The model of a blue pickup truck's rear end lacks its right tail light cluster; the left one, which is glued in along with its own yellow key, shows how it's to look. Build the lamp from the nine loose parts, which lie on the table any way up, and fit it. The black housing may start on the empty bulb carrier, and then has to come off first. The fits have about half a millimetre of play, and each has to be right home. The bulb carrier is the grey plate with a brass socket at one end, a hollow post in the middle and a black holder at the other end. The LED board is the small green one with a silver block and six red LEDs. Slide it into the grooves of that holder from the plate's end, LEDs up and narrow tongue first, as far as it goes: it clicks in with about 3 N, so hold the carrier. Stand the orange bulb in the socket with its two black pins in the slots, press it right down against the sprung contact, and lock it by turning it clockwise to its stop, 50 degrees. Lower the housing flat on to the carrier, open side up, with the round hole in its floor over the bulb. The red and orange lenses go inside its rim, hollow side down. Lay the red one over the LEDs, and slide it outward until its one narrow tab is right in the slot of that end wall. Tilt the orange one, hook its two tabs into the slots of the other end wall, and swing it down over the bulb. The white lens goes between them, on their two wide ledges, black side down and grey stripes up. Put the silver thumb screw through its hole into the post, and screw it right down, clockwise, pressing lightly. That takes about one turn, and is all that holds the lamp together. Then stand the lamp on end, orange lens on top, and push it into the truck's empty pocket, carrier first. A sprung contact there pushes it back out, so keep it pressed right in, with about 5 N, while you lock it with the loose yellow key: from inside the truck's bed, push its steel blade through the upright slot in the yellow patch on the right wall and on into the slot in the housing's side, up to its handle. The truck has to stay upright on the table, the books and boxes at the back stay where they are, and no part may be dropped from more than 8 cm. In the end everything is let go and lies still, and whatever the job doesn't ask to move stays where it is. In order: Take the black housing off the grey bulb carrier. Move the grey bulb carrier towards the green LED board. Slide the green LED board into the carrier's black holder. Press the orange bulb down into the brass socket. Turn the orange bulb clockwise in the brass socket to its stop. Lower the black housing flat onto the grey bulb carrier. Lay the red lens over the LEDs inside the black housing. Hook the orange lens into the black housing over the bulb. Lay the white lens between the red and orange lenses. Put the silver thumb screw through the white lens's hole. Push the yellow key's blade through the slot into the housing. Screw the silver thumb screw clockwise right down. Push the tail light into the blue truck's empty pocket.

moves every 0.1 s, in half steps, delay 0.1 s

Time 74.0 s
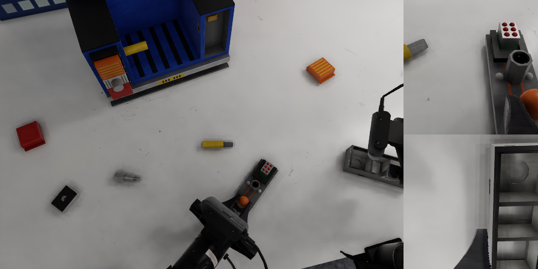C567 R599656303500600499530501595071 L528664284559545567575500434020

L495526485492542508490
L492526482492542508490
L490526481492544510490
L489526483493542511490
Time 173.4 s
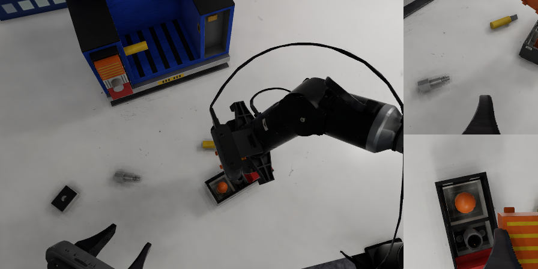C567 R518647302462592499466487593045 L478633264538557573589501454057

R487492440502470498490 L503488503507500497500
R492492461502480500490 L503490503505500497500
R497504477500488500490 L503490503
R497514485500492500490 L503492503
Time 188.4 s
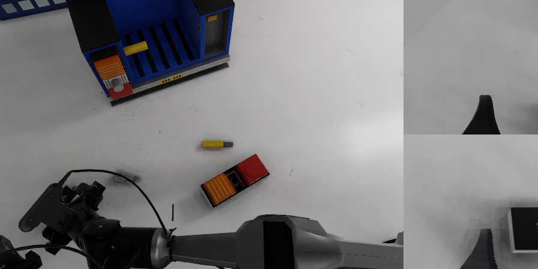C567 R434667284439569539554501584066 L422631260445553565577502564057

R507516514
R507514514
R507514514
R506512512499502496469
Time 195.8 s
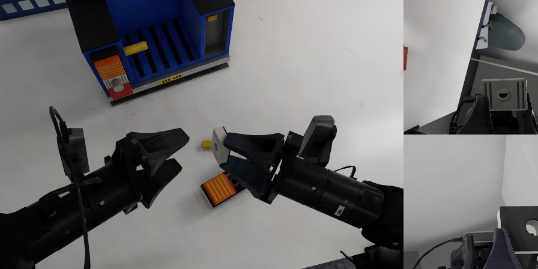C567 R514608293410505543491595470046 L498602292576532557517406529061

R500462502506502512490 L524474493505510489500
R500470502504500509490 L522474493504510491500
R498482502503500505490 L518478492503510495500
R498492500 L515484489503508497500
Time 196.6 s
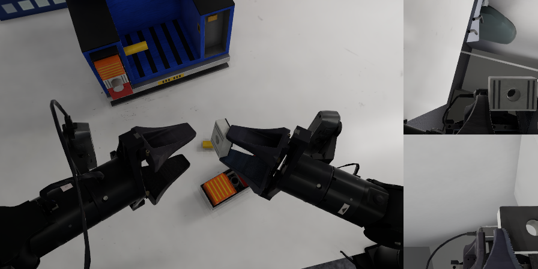C567 R514604294410499544485595472046 L501600292579527555513405528061

L506492493
L502494498
hold
hold
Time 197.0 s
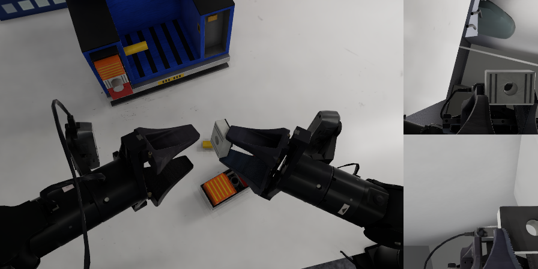C567 R514603293410499544486595473046 L502599291580527554513405528061

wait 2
L515506507
L528512514
L528516521
L521516525
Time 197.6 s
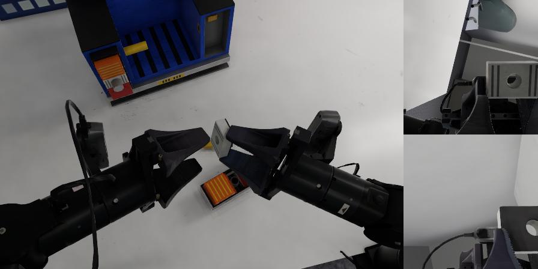C567 R514603294410499544486595473046 L506600291582526551514405527061

L517512524
L514510521
L512510519
L507508516
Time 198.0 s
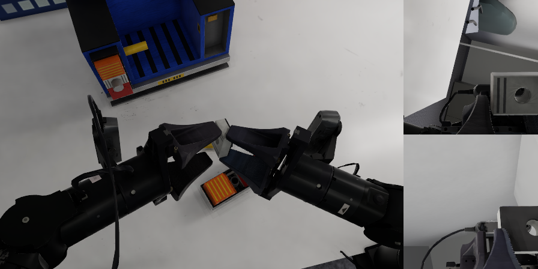C567 R514603294410499544486595473046 L509601293581527552514405527061

L507508516
L509508516
L511508517
L505508515
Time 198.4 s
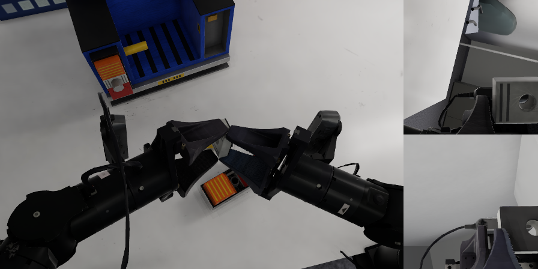C567 R514603294410499544486595473046 L511602295581526552514405527061

L499506512
L496504509
L496504507
L496504507
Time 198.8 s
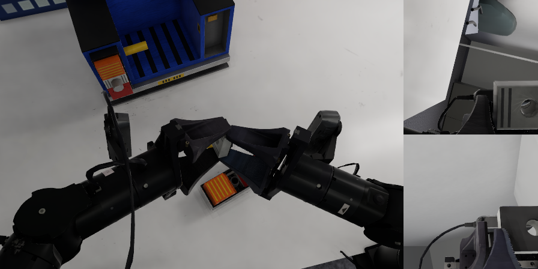C567 R514603294410499544486595473046 L512602295581526552514405527061

L496504509
L498504508
L499504504
L500502502500500500473
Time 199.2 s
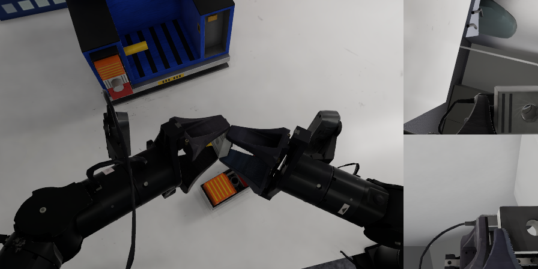C567 R514603294410499544486595473046 L511603296580527554514405527061

L500500500500502500473
L500500500500502500486
L500500500500500500490
L500500498500502500490
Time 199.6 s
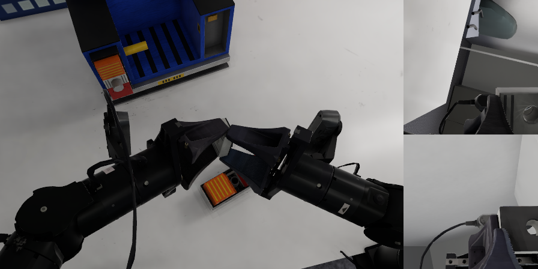C567 R514603294410499544485595473046 L511603296580527553514405527045

L500500498500502500490
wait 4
R498500498500500500518
R500500498500500500518
R500500500500500500511
hold
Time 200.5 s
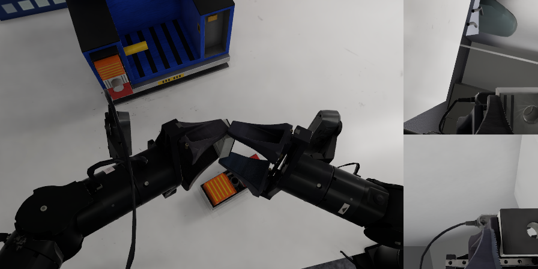C567 R514603294410499544485595473062 L512603296581527552514405527045

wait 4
R526504485500500498500
R552508471501498496500
R545512473
R544524475509498486500
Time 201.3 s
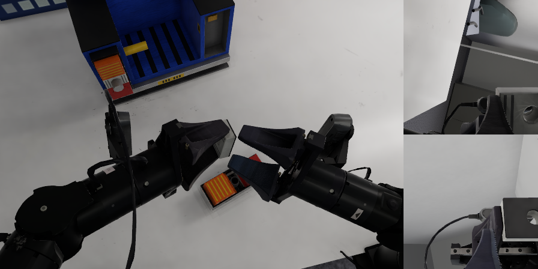C567 R518602291410498543485595474062 L512603296581527552514405527045

R547528474520496476500
R542532477527494469500 L509510496504506509490
R533538483531494464500 L521518490506516518490
R527540490533494462500 L528530486510524527490
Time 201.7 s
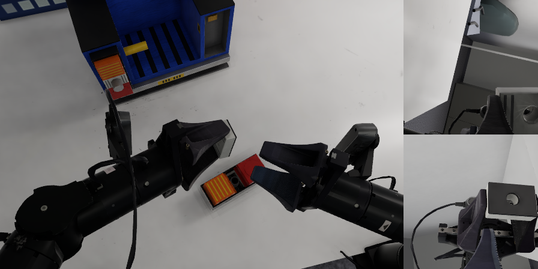C567 R525605287409503541496599483062 L512603296581528552516405526045

R526540494535496463500 L535536483511530531490
R528542496537496463500 L536540477513532534490
R530542496537496463500 L534540475513534534490
R531542499535496463500 L532542474513534534490
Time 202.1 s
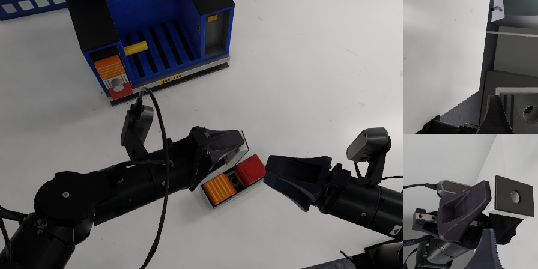C567 R529610286409514539517598505062 L518609294582541541538409515045

R533542501535496461500 L530542476513536534490
R536542504535498461500 L526542477513536534490
R538544504535498461500 L524542477515536534490
R539544507535498461500 L519544478515534532490
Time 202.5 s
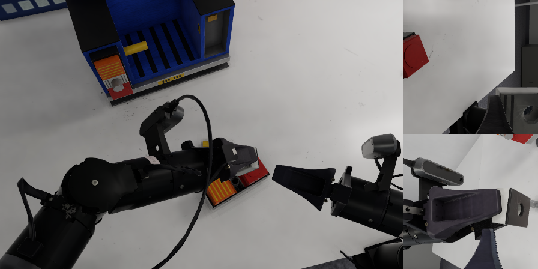C567 R535615286412524541535591524062 L522616291579554529556417499045

R539544507535498461500 L517544479515534532490
R541542509533498460500 L514544483513534532490
R543542512533498460500 L514544485513534534490
R546544514531500460500 L509542486515534534490
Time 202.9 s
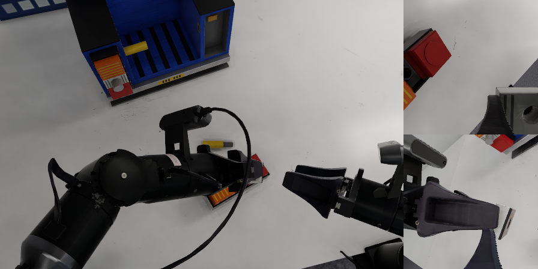C567 R540618287415531544548578539062 L524622289574564521567428483045

R548542515531500460500 L507542487515534532490
R552542516532500458500 L505542489515534532490
R554540516532500458500 L504542491515534532490
R555540518530500458500 L503540495515534532490
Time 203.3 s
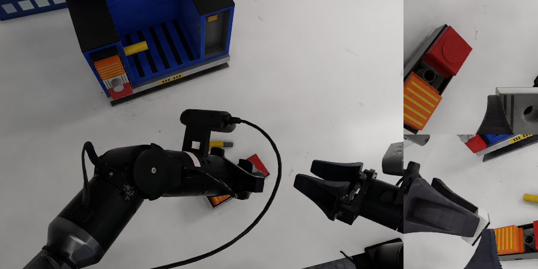C567 R548624289423540550564556553062 L525629288563576514575446462045

R557540519530502458500 L501538496517532533490
R557538519528502457500 L498536498517532533490
R559536519528502457500 L498534502517532533490
R561532520526504459500 L497534505517532533490
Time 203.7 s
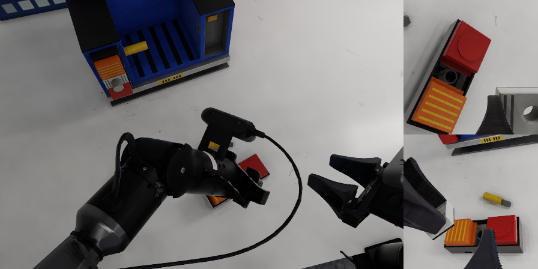C567 R556628292432547557573532560062 L525635288550586511574464444045

R563530520526504459500 L498532508517532533490
R562530518523504460500 L498530510519532533490
R562528518521504460500 L497528512519532533490
R543522512512504472500 L497526514519530533490
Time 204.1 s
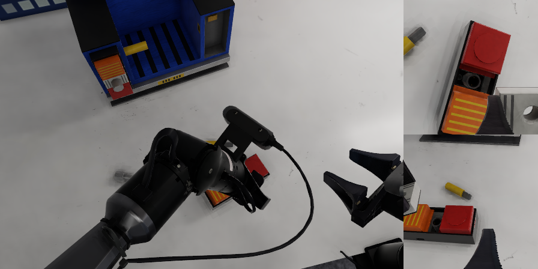C567 R565631294443551565578508562062 L525640290537592513567484428045

R525516508506504483500 L497524516519530533490
R513512505502502492500 L500524518522530531490
R509510504 L502524521522530531490
R508510502 L503528515516522522490
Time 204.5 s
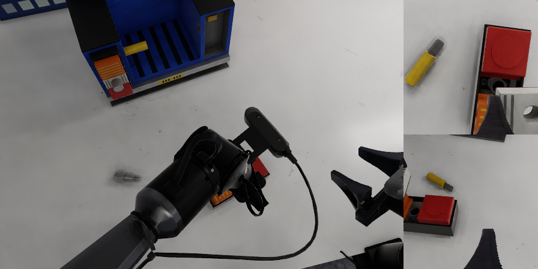C567 R568632295446552566578501562062 L525644293523595519555503417045

R508510502 L502530509509512514490
R506508501 L501528504505506507490
R504504501 L503524503503504503490
L504524501
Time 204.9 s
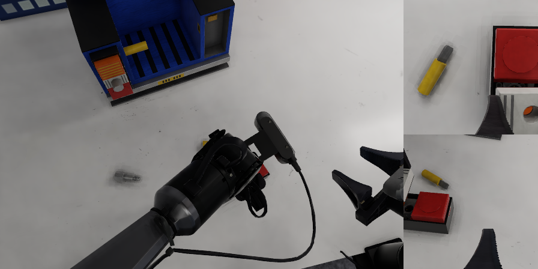C567 R569633295448553567579499561062 L525648295518596521550510414045

L504518499
L504518499
L503520497
L503524497
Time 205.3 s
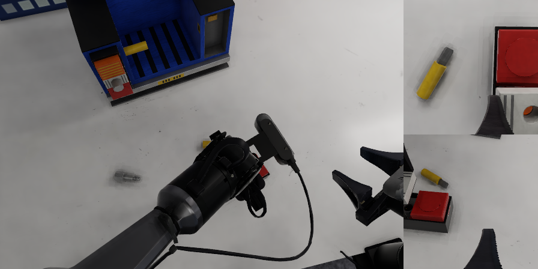C567 R569633295448553567579500561062 L525650295518596522550510414045

L501520496
L502512498
L502508498
L502506498
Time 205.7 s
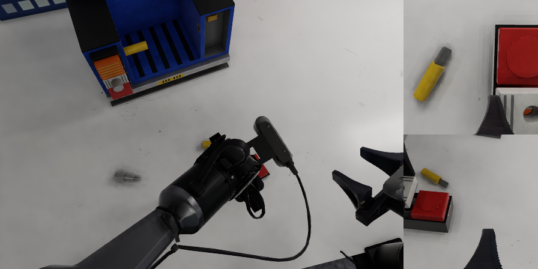C567 R569633295448553567579500561062 L525652295518596521550510414045

L502504498
L502504498
L501504496
L501504496
hold
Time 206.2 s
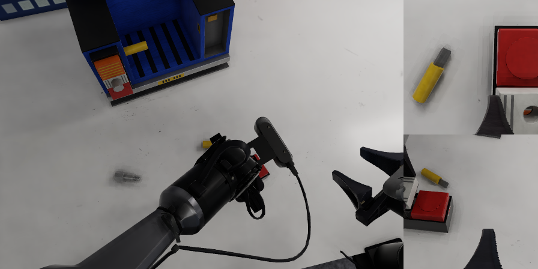C567 R569633295448553567579500561062 L525652295518596522549510414045

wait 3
L498502502
L496502501502500500490
L496504501
L496504501
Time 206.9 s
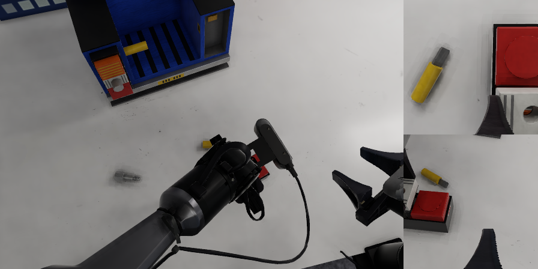C567 R569633295448553567579500561062 L525653295517596522549511413045

hold
hold
hold
hold
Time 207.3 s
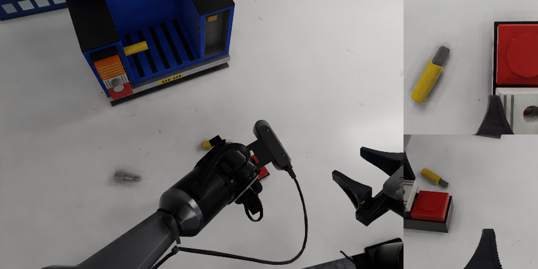C567 R569633295448553567579500561062 L524654295517596522549511413045

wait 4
L500500502
L502504502498498498490
L502508500498500500490
L502514498
L500520498497502503490
L500524498495502505490
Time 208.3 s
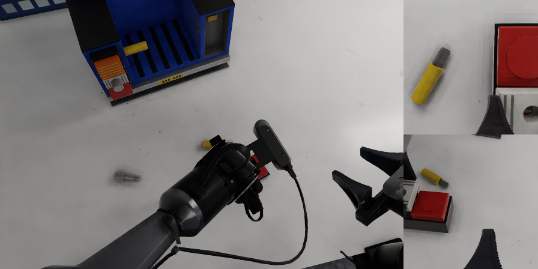C567 R569633295448553567579500561062 L525654295518596523549511413045

L498524498495502505490
L498526500
L500524502
L500522502
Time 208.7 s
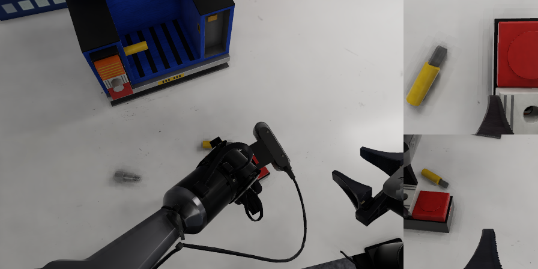C567 R569633295448553567579500561062 L525657295517596521548511413045

L500518500
L500512500
L500510500
L500510500
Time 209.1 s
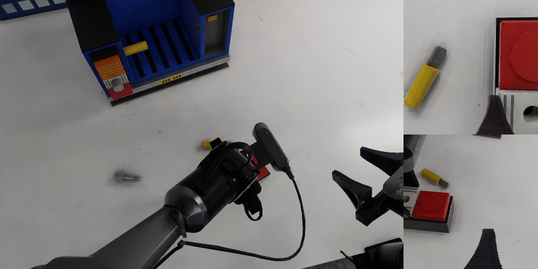C567 R569633295448553567579500561062 L525658295516596521548511413045

L500510500
L500508500
L500508498
L498508498
L500500500500500500490
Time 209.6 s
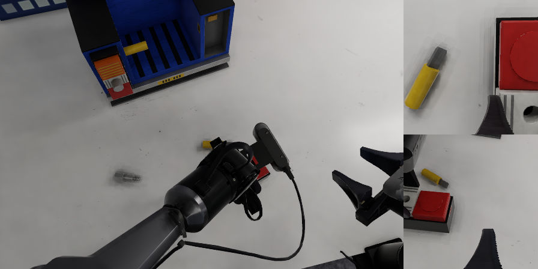C567 R569633295448553567579500561062 L525658295517596521548511413045

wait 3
L501500496
L503500495500500502490
L506500493
L506498491
L508498490498500500490
L508498490
L506498491494500499490
L506500491489500495490
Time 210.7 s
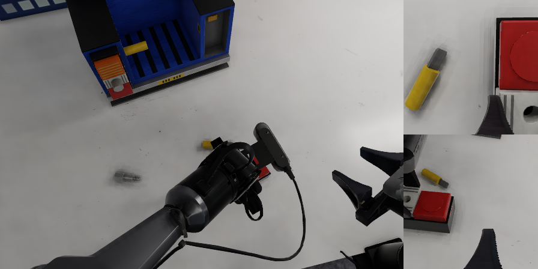C567 R569633295448553567579500561062 L525658295517596521548511413045

L504500493485500493490
L499502494483500492490
L499504494487500495490
L497506493489500495490
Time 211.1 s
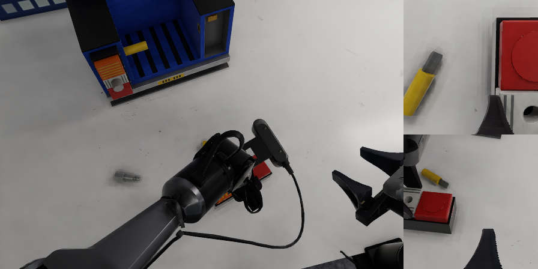C567 R569633295448553567579500561062 L526658295521597515548503412045

L498506491492500498490
L498506489494500501490
L498506489494500501490
L498506489493500503490
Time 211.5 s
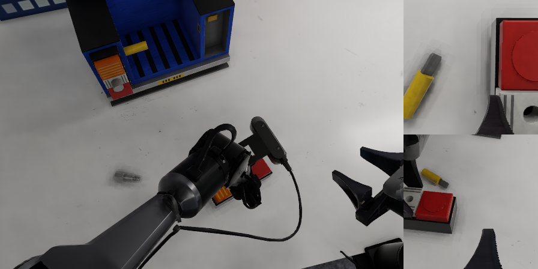C567 R569633295448553567579500561062 L526658296523596514548501412045

L498506489
L498506489
L498506491
L498506491
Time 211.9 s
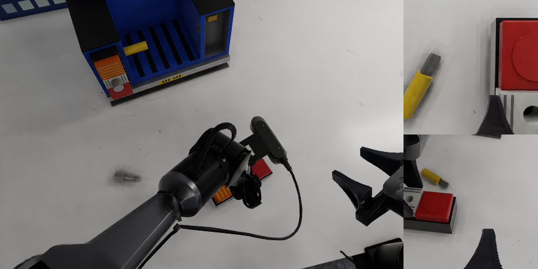C567 R569633295448553567579500561062 L526658296523596513548501412045

L499506494
L499492496500500500490
L498478500502500498490
L498470500
L498464500
L500456500
L502450502
L503452505508500500490
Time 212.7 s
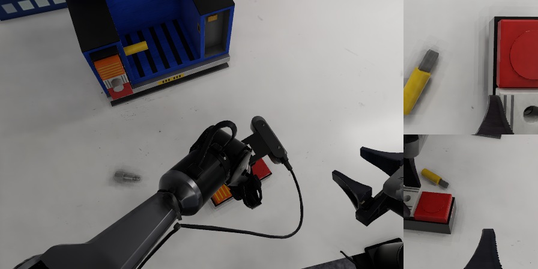C567 R569633295448553567579500561062 L525656295521597511548500412045

L505456505512498501490
L507460504517500506490
L508462502523500509490
L507470506520500504490
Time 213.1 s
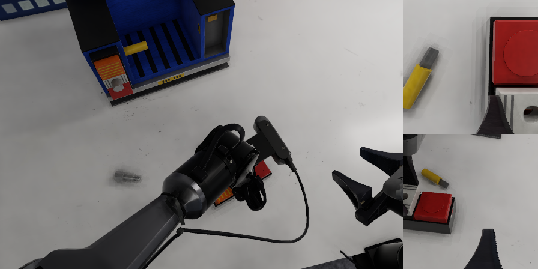C567 R569633295448553567579500561062 L526655294517598514548505412045

L505478507514500501490
L502484509511500496490
L504482509509500496490
L505482507509500496490
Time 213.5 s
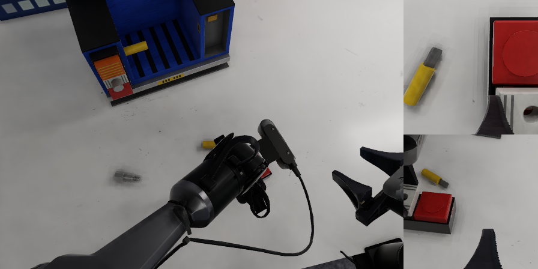C567 R569633295448553567579500561062 L526655294515597517548508413045

L503480507507500495490
L503480507507500495490
L503478507507500495490
L503478507507500497490
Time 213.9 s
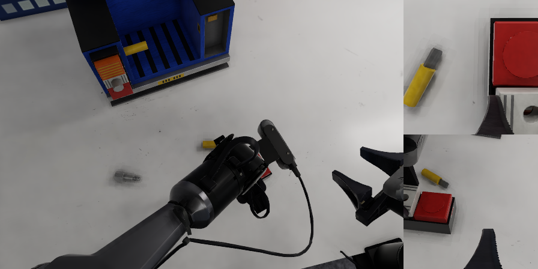C567 R569633295448553567579500561062 L526655294515597518548508413045

L503480505507500497490
L503482505505500497490
L503488503
L503494503
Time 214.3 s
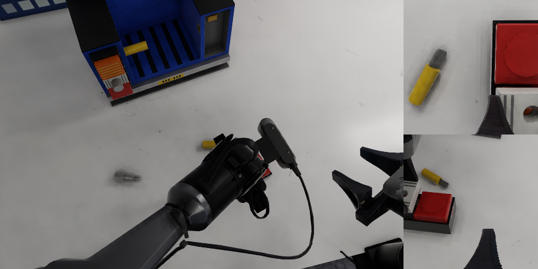C567 R569633295448553567579500561062 L526653295516597520548510413045

L503496503
L502498500
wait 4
L500504502
L497510503
L495512503500500502490
L493514503
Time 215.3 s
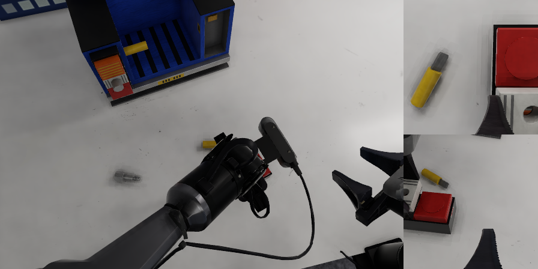C567 R569633295448553567579500561062 L526653295517596521548511413045

L491518502
L492520500
L492522498
L492528498
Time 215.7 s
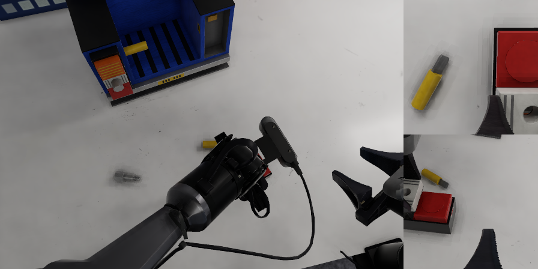C567 R569633295448553567579500561062 L527653295517596521548511413045

L492532498497502505490
L492534498497502505490
L490534500
L490536498497500505490
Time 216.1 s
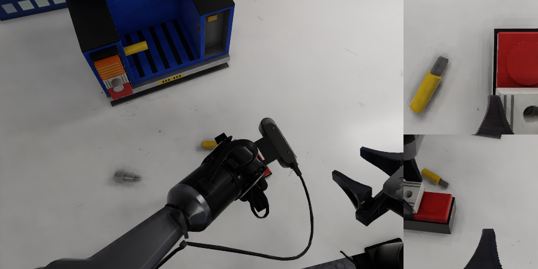C567 R569633295448553567579500561062 L527654296518596522548511413045

L500500500500500500490
L500500500
L498506500
L498506500
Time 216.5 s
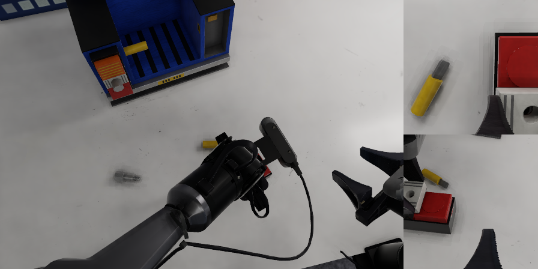C567 R569633295448553567579500561062 L527654296519595523548511413045

L497506497
L497508497
L497508497
L497494497498500500490
L497480495
L493482494498500502490
L489484493497500505490
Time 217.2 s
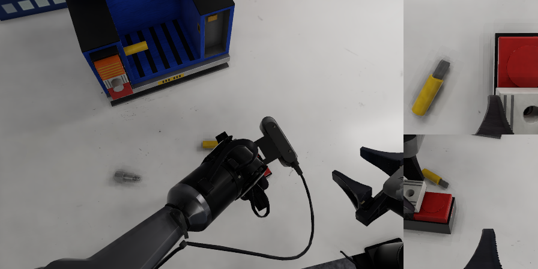C567 R569633295448553567579500561062 L527653296518596523548511413045

L485492493494500507490
L483496492494500507490
L487504495
L490510500
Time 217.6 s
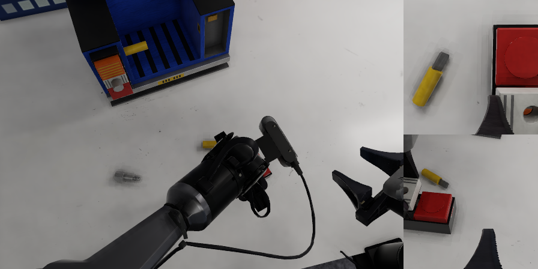C567 R569633295448553567579500561062 L526652295516597520547510413045

L494510501
L494508501
L494508501
L494508501
L496508499
L496508499
L496506501
L498504502
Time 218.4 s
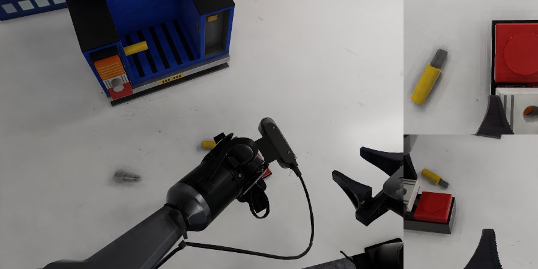C567 R569633295448553567579500561062 L525653295515597520547510412045

hold
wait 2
L502502500
L506500499
L506502499
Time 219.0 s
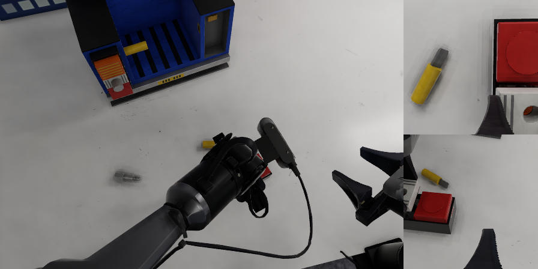C567 R569633295448553567579500561062 L525653295515597520547510412045

L504502501
hold
hold
hold
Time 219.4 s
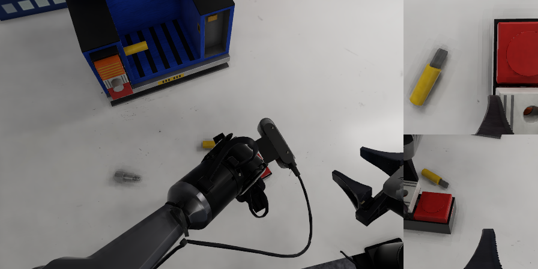C567 R569633295448553567579500561062 L525654295515597519547510412045

hold
L500502498
L497508497498500500490
L497510497
L497510497496500501490
L497512497
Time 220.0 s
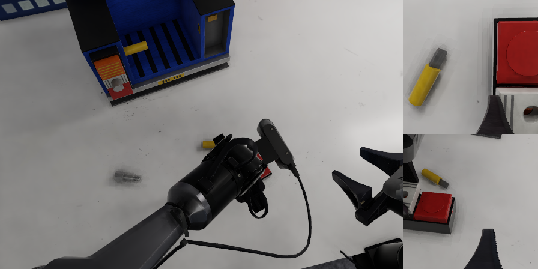C567 R569633295448553567579500561062 L525655295515597519547510412045

L497516497498500502490
L497520497
L495522497500498500490
L495518497
